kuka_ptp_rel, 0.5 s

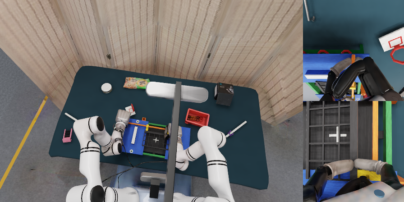R joints 92 -92 4 -108 18 79 -19, 376 -46 84, -6 38 -92, 99 -6 -10, 0, tips 15 98 106, 5 108 145, -8 77 94, -25 82 78, -43 75 77. L joints -80 -83 13 -105 1 74 35, 430 203 81, -2 -33 -94, 100 -6 0, 7, tips 15 97 109, 43 107 137, 34 76 79, 51 74 70, 61 80 51. Camera 14 26 1205, 46 3 -89, 10 -99 2

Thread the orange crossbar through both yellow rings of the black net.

R: GRIP(0.0)
L: PTP_REL {A1 -1.30, A2 -1.03, A3 -1.03, A4 0.03, A5 -1.97, A6 0.68, A7 0.78}
L: GRIP(0.0)
